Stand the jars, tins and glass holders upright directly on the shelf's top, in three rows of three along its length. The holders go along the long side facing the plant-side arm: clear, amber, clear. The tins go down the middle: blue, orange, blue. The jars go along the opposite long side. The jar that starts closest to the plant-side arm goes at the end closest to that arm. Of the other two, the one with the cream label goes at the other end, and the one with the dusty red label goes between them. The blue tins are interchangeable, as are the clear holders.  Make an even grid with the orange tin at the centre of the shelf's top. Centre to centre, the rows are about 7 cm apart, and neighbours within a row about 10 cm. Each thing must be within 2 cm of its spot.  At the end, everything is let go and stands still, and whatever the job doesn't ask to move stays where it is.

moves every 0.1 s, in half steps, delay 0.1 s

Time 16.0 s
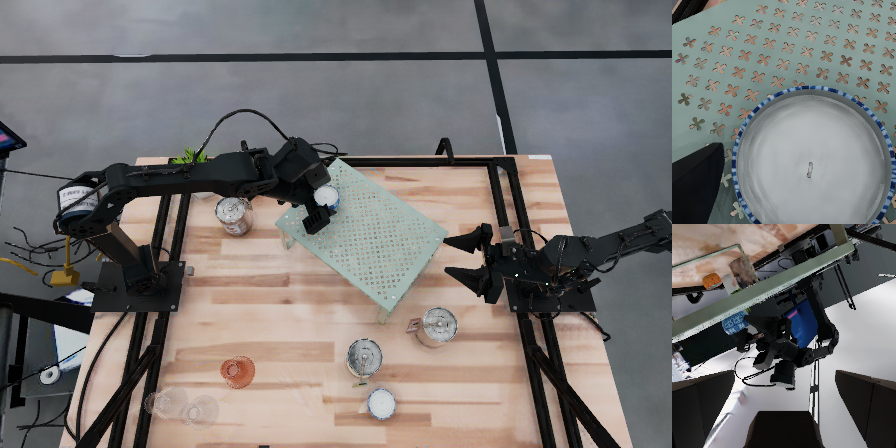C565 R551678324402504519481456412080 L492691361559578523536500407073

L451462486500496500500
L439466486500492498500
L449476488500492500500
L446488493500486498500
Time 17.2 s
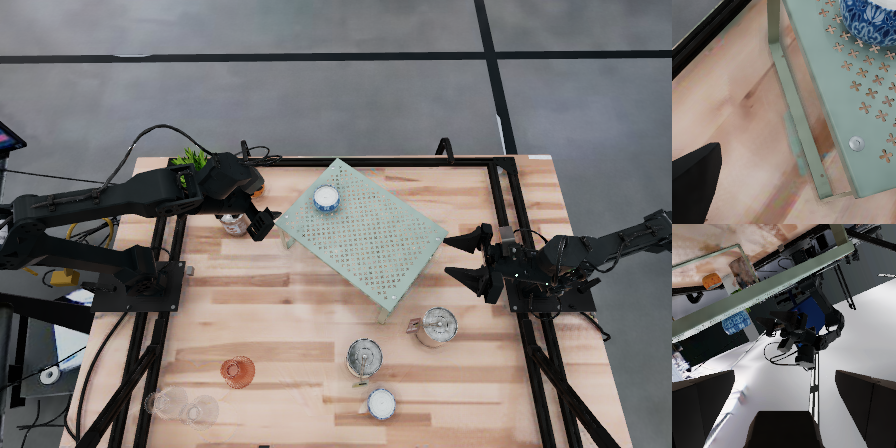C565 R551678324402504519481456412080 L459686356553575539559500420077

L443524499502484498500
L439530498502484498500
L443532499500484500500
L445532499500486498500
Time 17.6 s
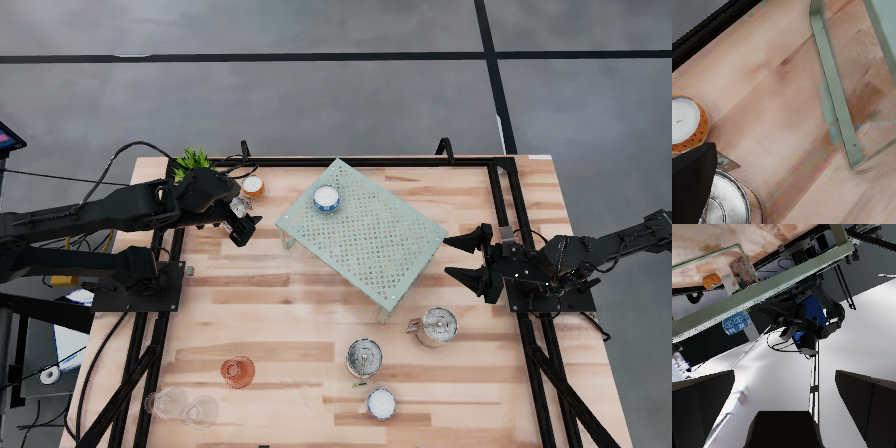C565 R551678324402504519481456412080 L447691356549574546568500427079

L441538499502484498500
L447536499502486500500
L455530499502488500500
L462526500502490500500
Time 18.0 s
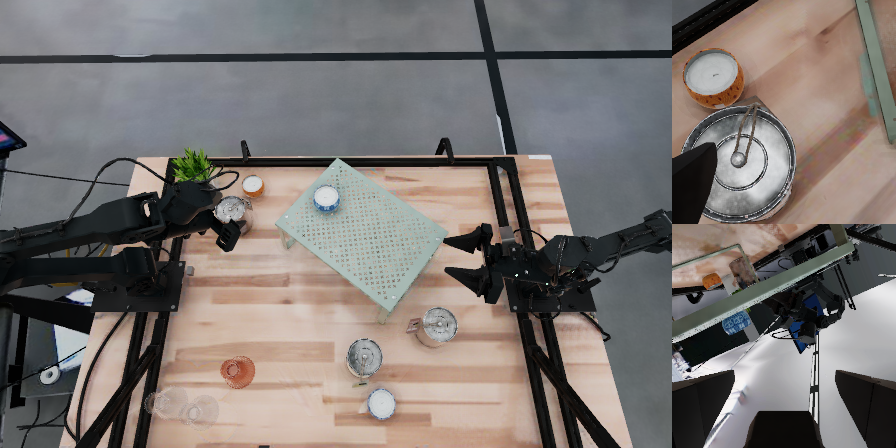C565 R551678324402504519481456412080 L436698356545573552575500434079

L465528500500492500500
L471522499500494500500
L480514499
L486512498500496500500
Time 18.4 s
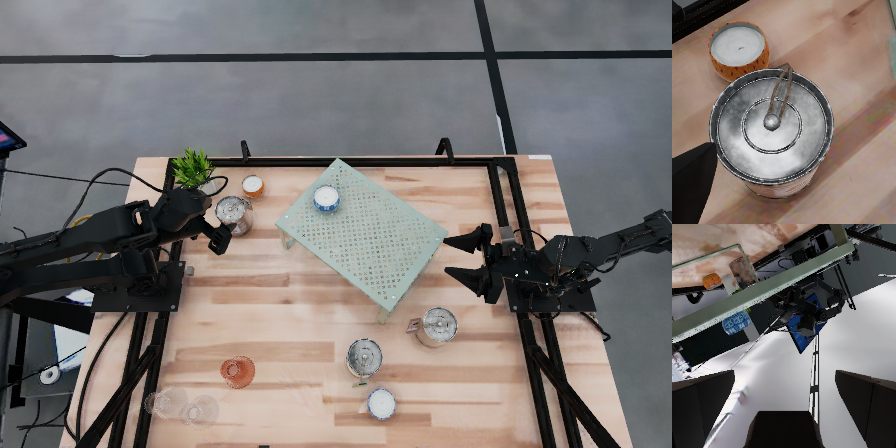C565 R551678324402504519481456412080 L429702356542572554579500438079

L486510500
L489512498
L490508500500496500500
L492506499
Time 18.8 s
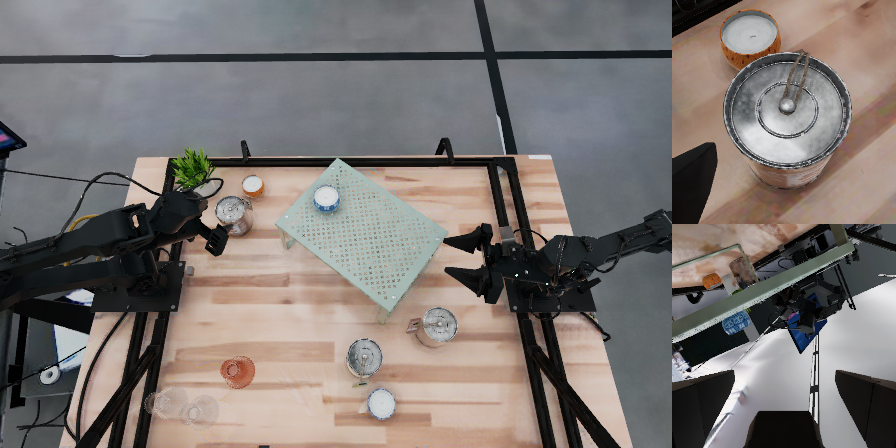C565 R551678324402504519481456412080 L427705356541572555580501440079

L492506499
L492508499
L492508499500498500500
L496504501
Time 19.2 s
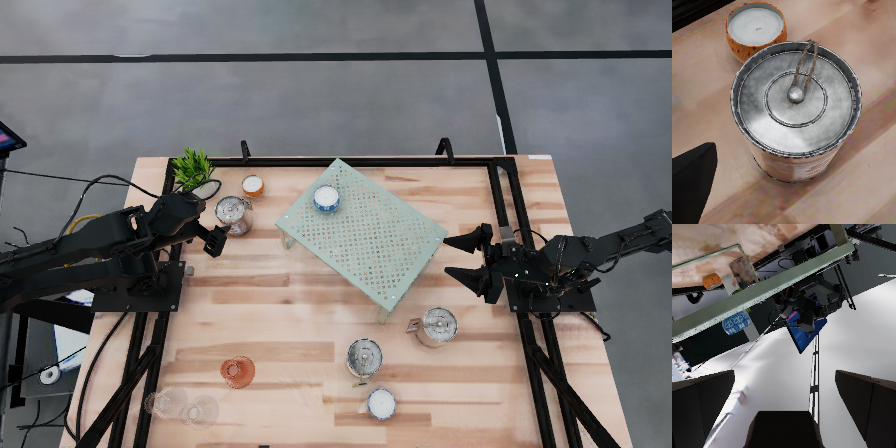C565 R551678324402504519481456412080 L425706356541572556581500441079

hold
hold
hold
L503514506
L506528511
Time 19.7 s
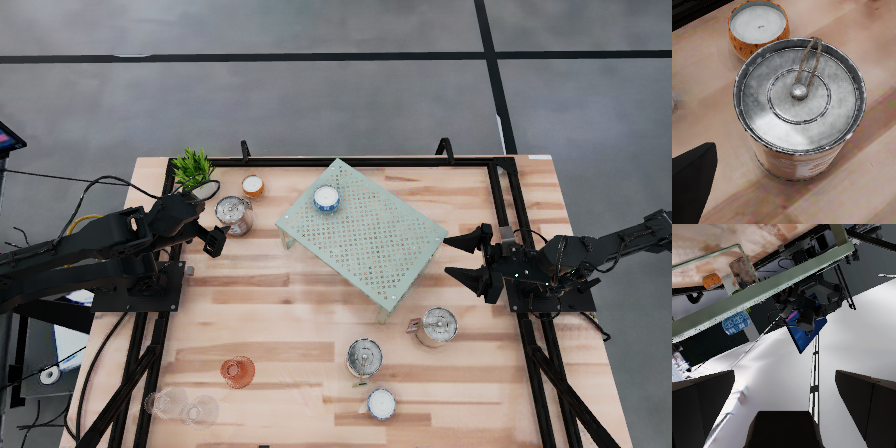C565 R551678324402504519481456412080 L425706356540572557581500442079

L511536516
L513538520
L514534522
L516530522
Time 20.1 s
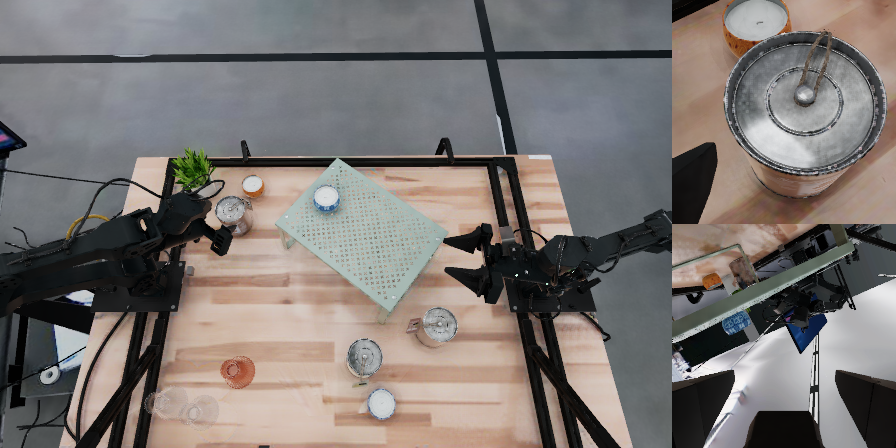C565 R551678324402504519481456412080 L427712360541571557581499442079

L516524526
L519520527
L518512523
L515508520
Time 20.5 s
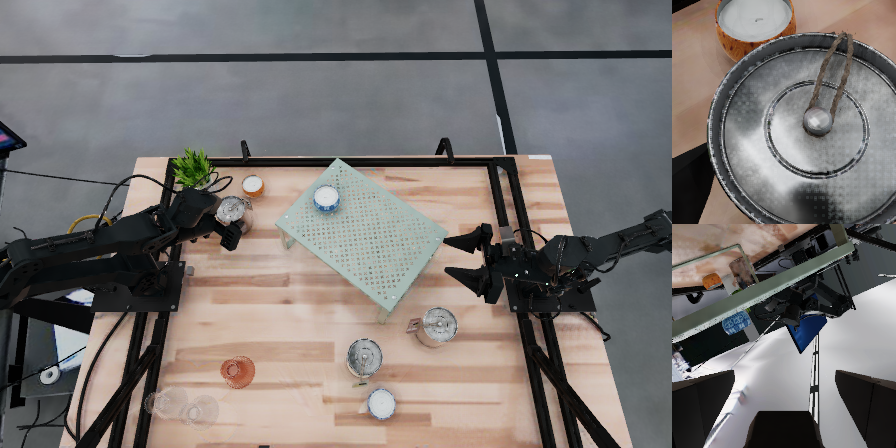C565 R551678324402504519481456412080 L430718364540572556581500442079

L508502511502500500460
L503500504502502500460
L500500500500502500460
L502500500500500498460
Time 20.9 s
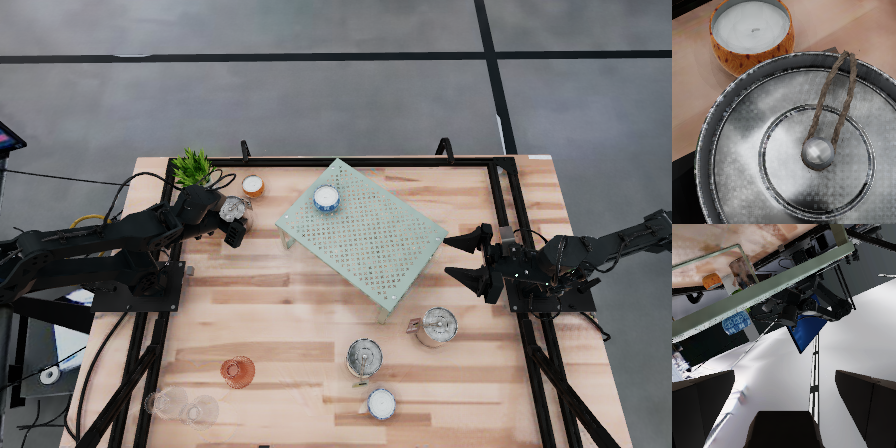C565 R551678324402504519481456412080 L432718366541572556581500442075

L502500500500500498460
L502480498
L504460497
L513438496
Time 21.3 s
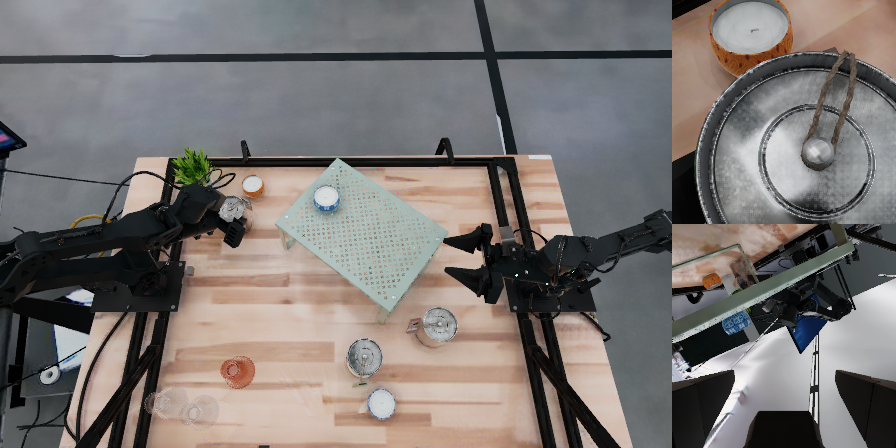C565 R551678324402504519481456412080 L432717366541573556581500441075

L521426494
L529418491504500497490
L535418490
L539420492502502498490
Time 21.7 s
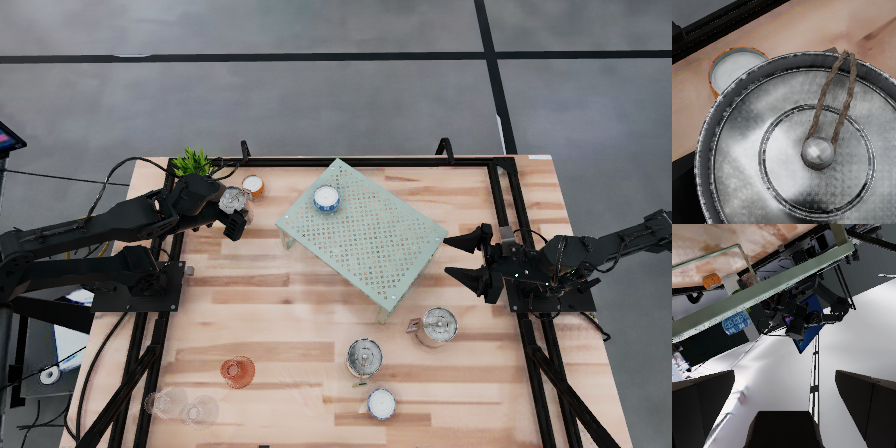C565 R551678324402504519481456412080 L438701364541572556580501441075

L541422491
L544424495502502498490
L546426497502504498490
L551432500
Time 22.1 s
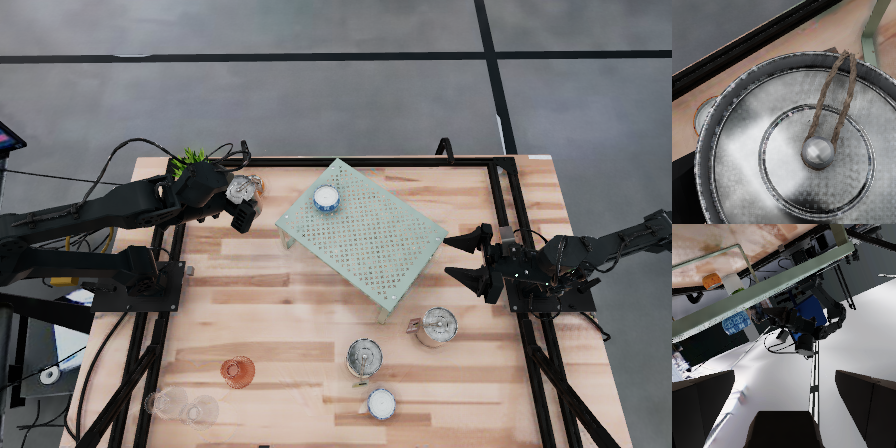C565 R551678324402504519481456412080 L445688363542571556580500440075

L553436503500504498490
L558438509502506498490
L561444514502508498490
L564450518502508498490
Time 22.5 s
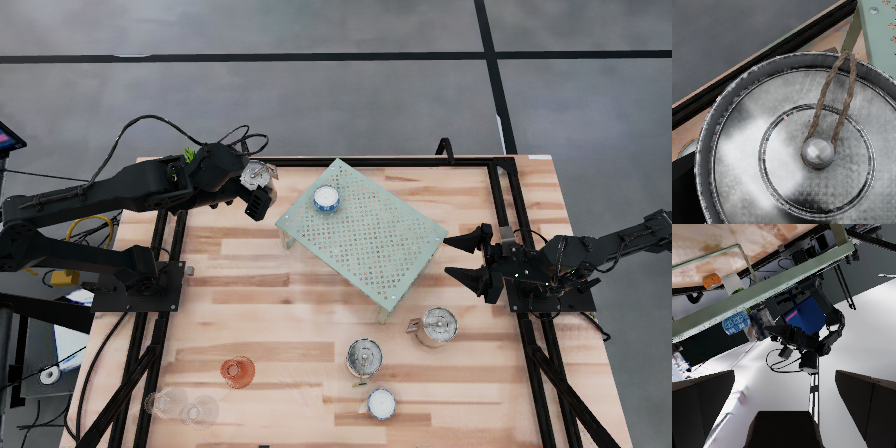C565 R551678324402504519481456412080 L456676365544571555578500437075

L562456520502508498490
L545472517500506500490
L548474519500508500490
L557474525502510500490
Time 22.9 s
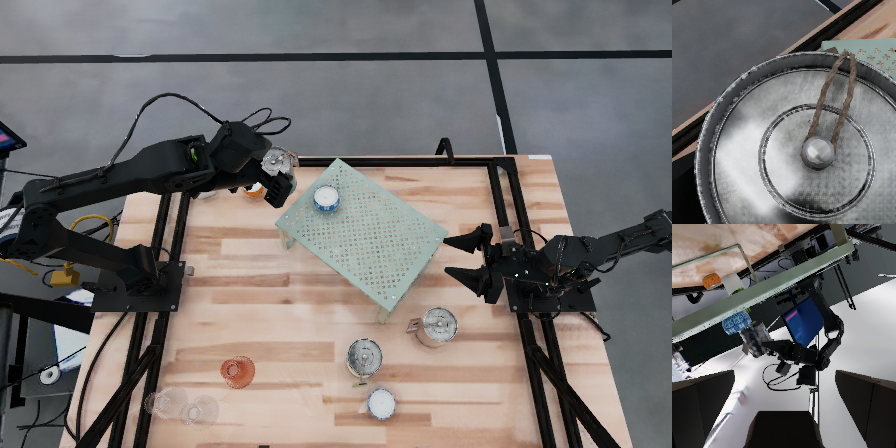C565 R551678324402504519481456412080 L467669368547571553575500433075

L548476521502508498490
L550482520502508498490
L559482525500510498490
L550486522500510500490
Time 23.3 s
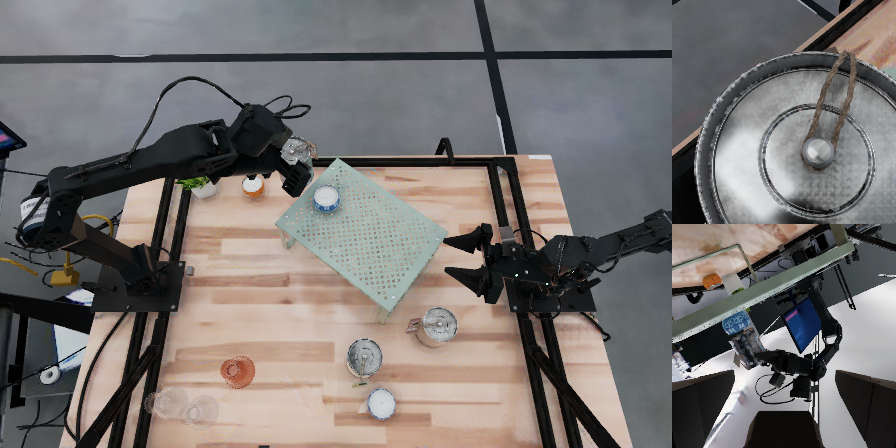C565 R551678324402504519481456412080 L478666373550570550571500429075

L552488522502512500490
L559490525502514500490
L548490521502512500490
L553496512500516498490
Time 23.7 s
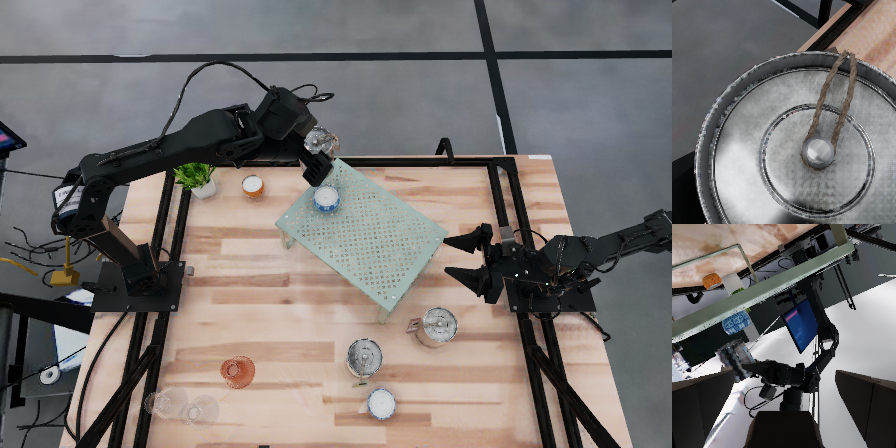C565 R551678324402504519481456412080 L489665378554571545564500423075

L560506508500522500490
L558506507502522500490
L542514497502520500490
L529522491500516500490
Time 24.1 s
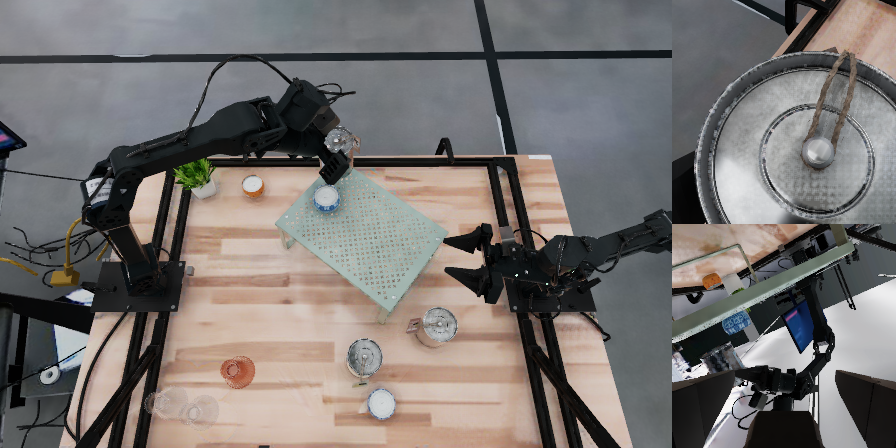C565 R551678324402504519481456412080 L499668379559571538554500416075

L524524486500514500490
L518518489500512500490
L513512492500510500490
L508508497
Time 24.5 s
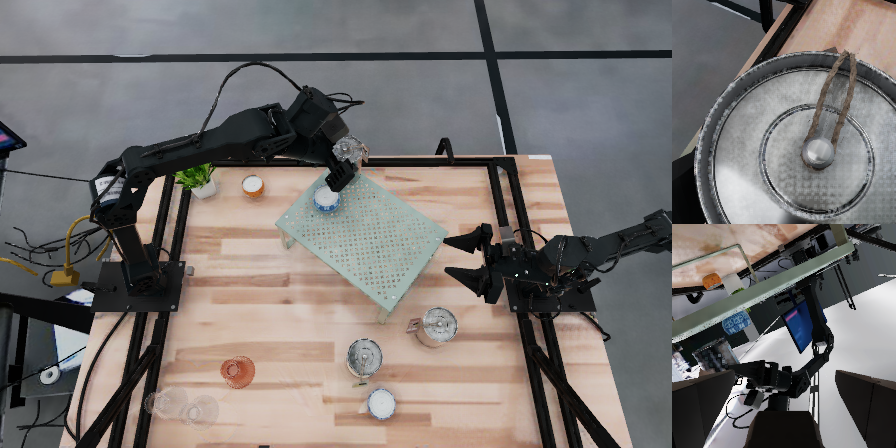C565 R551678324402504519481456412080 L504673377562572532546499411075

L505508495
L504508497
L504508497500502500490
L502504498
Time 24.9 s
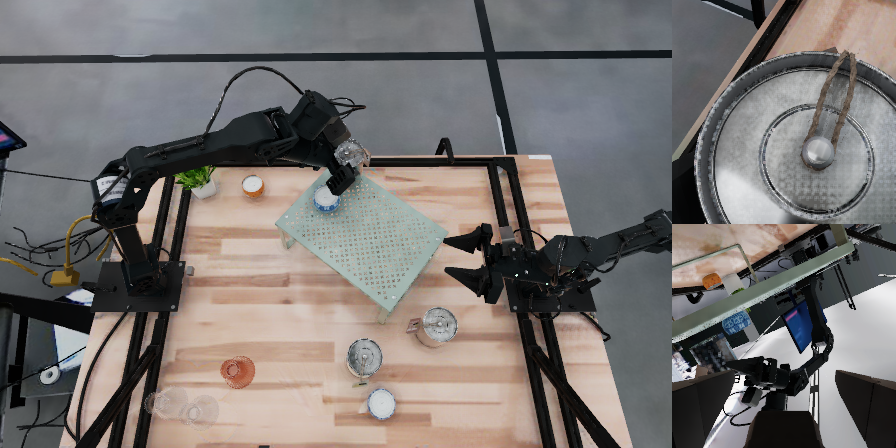C565 R551678324402504519481456412080 L504675376562572530544499410075

L502506498
L502508498502502500490
hold
hold
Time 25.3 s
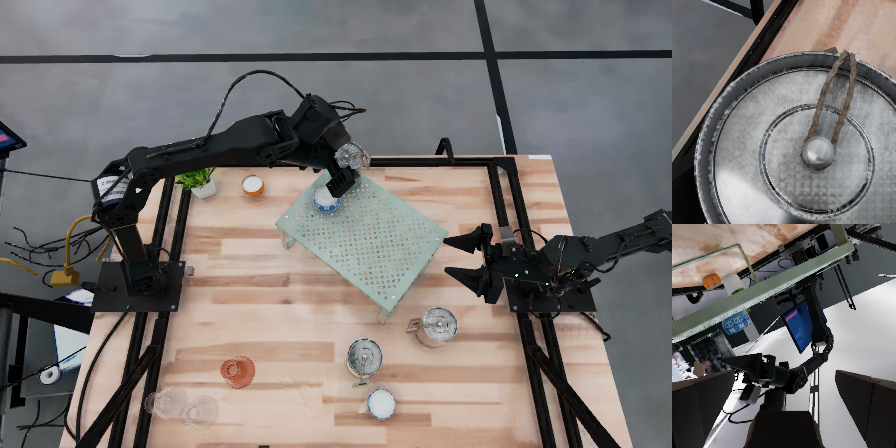C565 R551678324402504519481456412080 L504677376562572530544500410075

L502494500
L502494500
L502494500
hold
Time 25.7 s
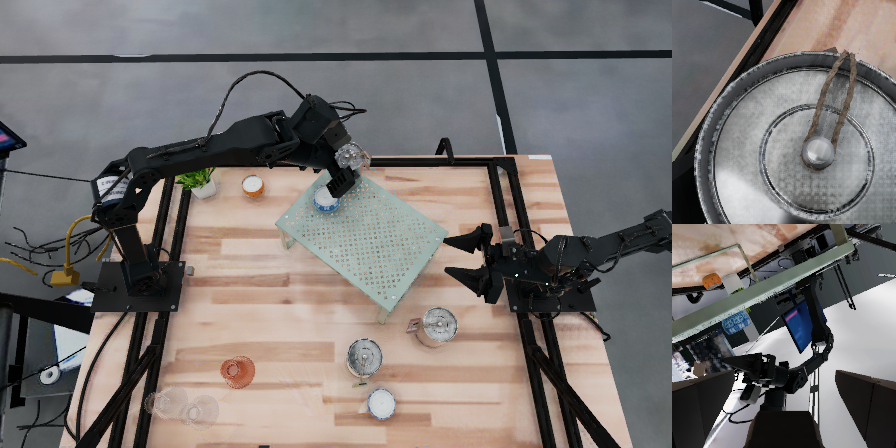C565 R551678324402504519481456412080 L505677376563572530543500410075

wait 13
L500508500
L500518500
L500520500
L500516500
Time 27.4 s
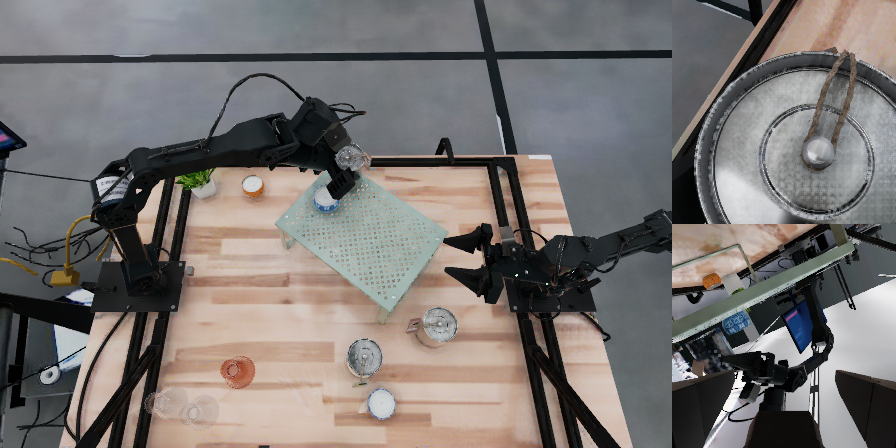C565 R551678324402504519481456412080 L505679376563572530543500410075

L500508500500500500514
L498504500498500500506
L498502500498500500506
hold
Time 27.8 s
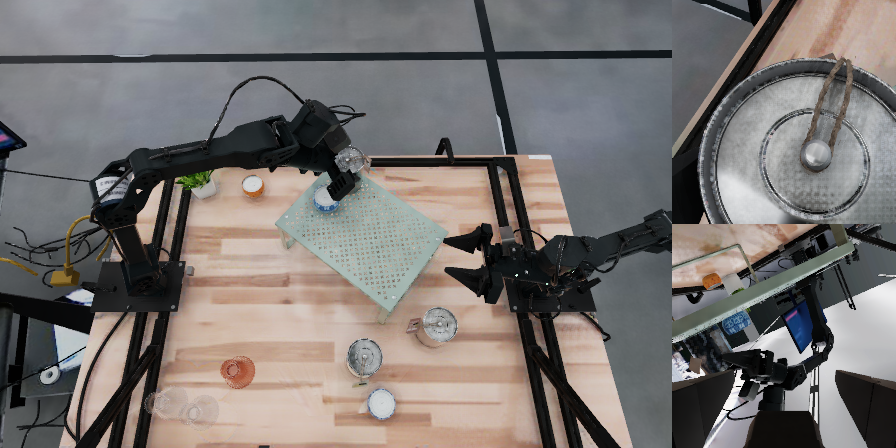C565 R551678324402504519481456412080 L505679376564571530543500410079

L498504500
L498504500
L485494492
L469484487
L447484486498494502500
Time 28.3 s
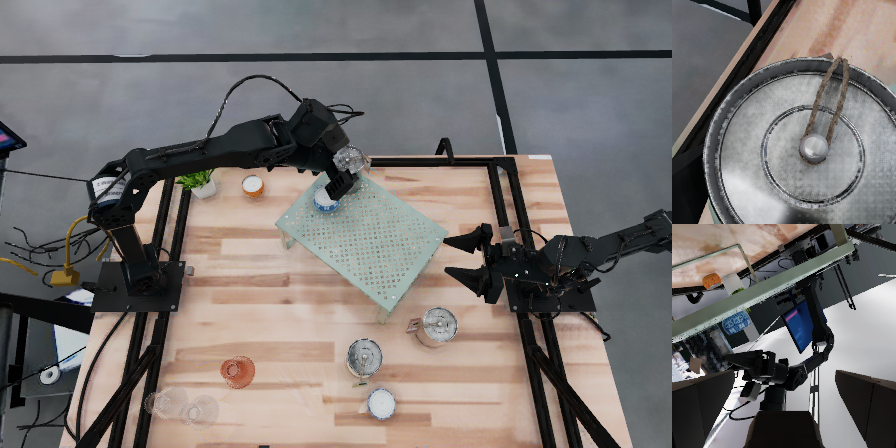C565 R551678324402504519481456412080 L503678375564571530543499410079

L431488489498486502500
L450496494500490502500
L449510500500486500500
L438522502498480500500
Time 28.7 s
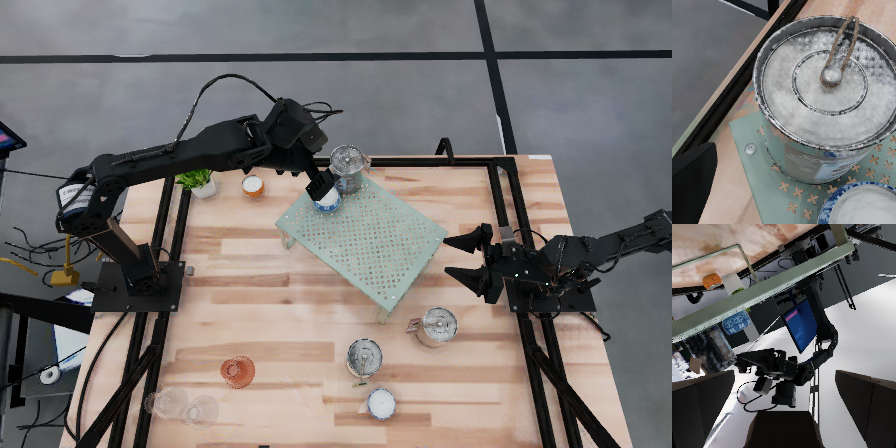C565 R551678324402504519481456412080 L493674373562571534549500413079

L452518502498484500500
L455520507498482500500
L441528512500478502500
L449526510500480502500
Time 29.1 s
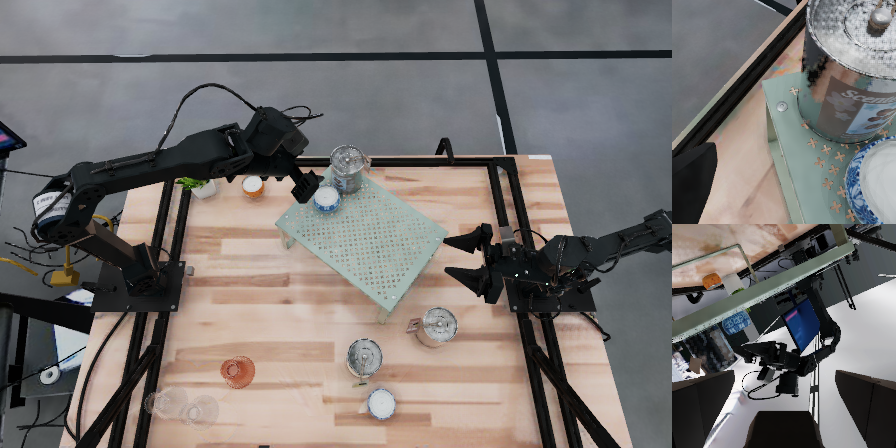C565 R551678324402504519481456412080 L482677374558570541559499419079

L449530512500478500500
L444534517500474500500
L446534519498474500500
L449534521498474500500
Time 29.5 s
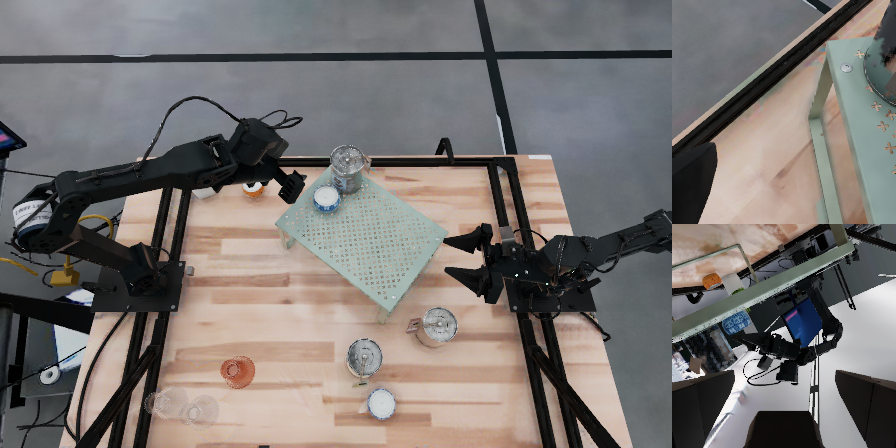C565 R551678324402504519481456412080 L471682377550570551571500430079

L446538527500470500500
L455536522500474500500
L457538521500474500500
L450544526500468500500
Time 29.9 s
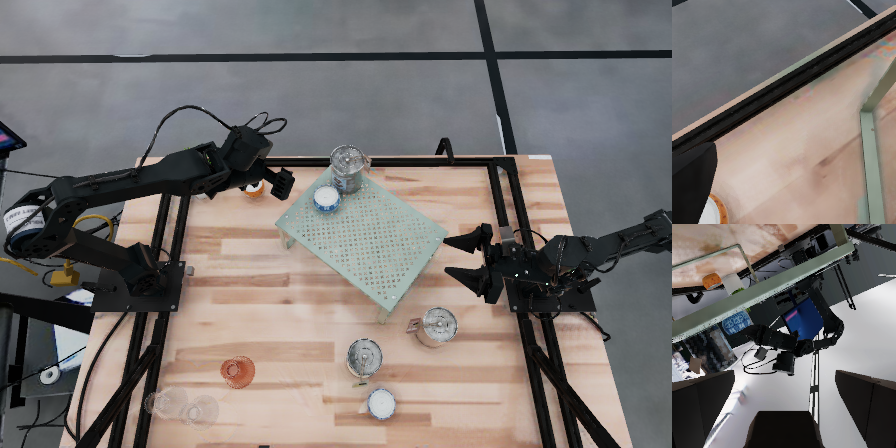C565 R551678324402504519481456412080 L462688382541569560583500444079

L463536520500476500500
L466534516502474500500
L460546517500466500500
L456558513500460500500
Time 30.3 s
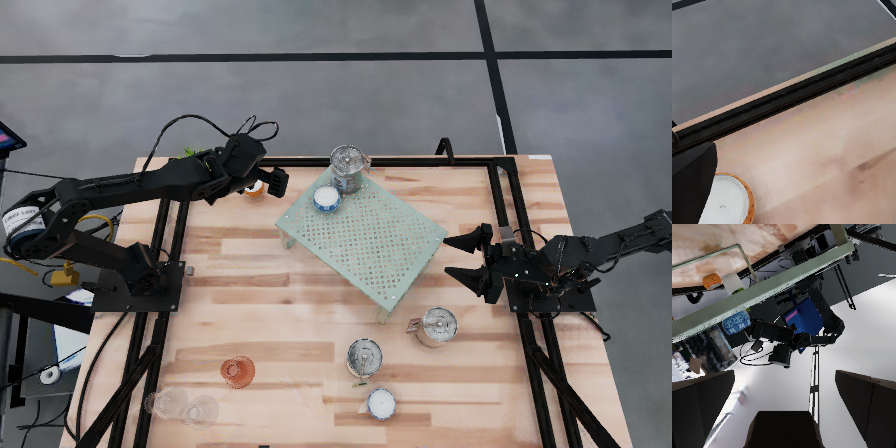C565 R551678324402504519481456412080 L455694385529568567592500460079

L459558509500462500500
L465554500500464500500
L473550494500466500500
L480544491500470502500
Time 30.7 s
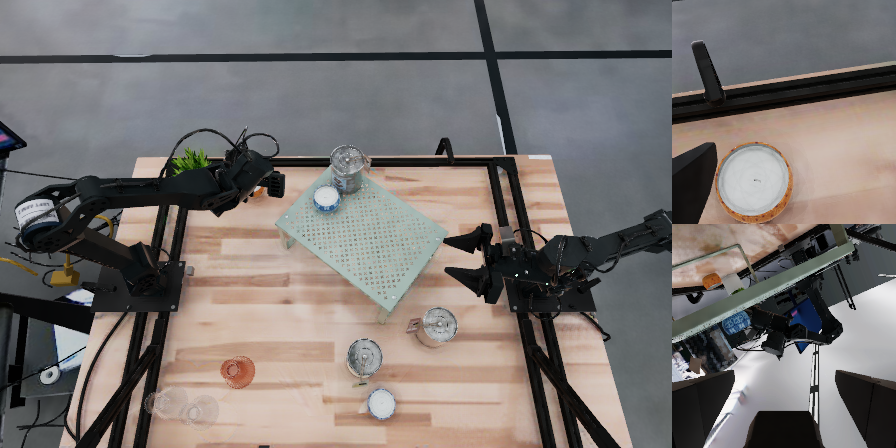C565 R551678324402504519481456412080 L447704387511567574599500486079

L482544489500472502500
L485540484500474500500
L487536484500478500500
L492522489500488502500
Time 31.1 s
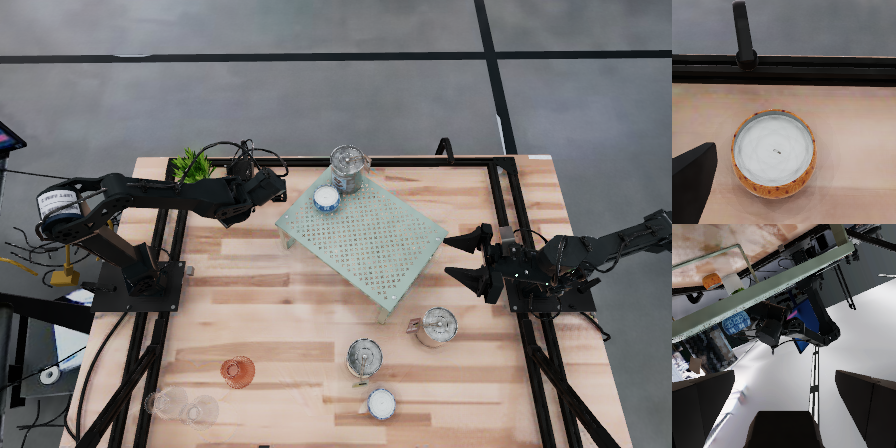C565 R551678324402504519481456412080 L444712384496566575600499506079

L492518491500488502500
L494520491500488502500
L494522489500488500500
L495514493500492500500
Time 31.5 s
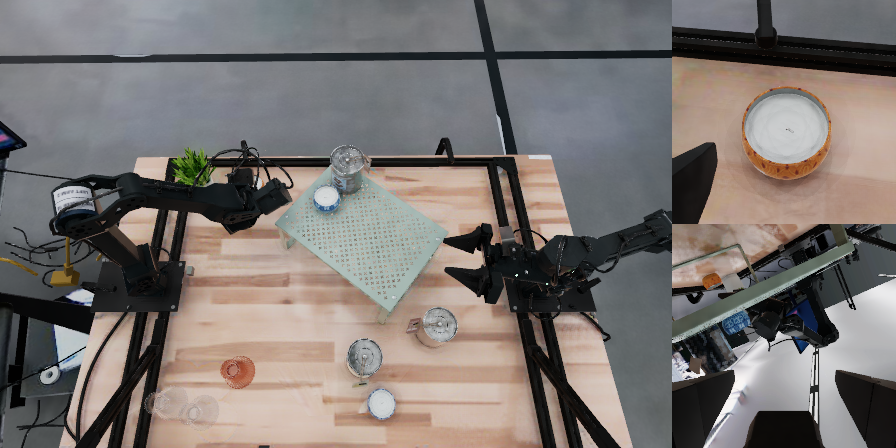C565 R551678324402504519481456412080 L443715382490565575599500513079

L497510492500494500500
L497510492500494502500
L497510492500494502500
L495512493498494502500
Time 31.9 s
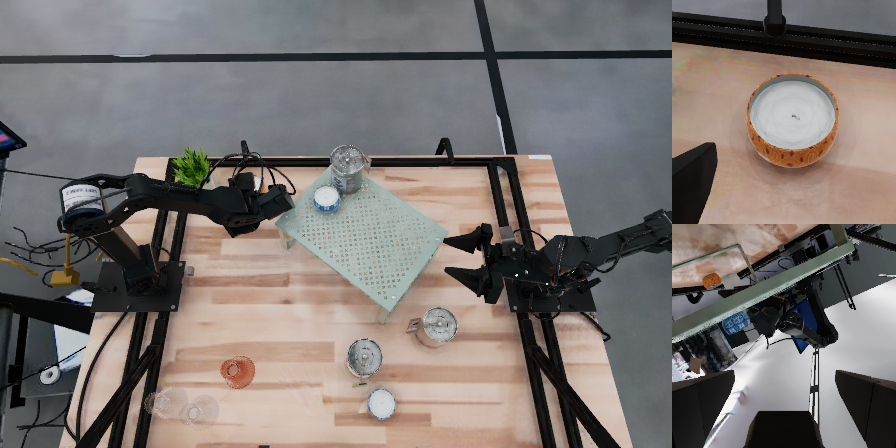C565 R551678324402504519481456412080 L443717381487565575599500517079

L497512494498494502500
L497510494500494502500
L497508494
L495506497
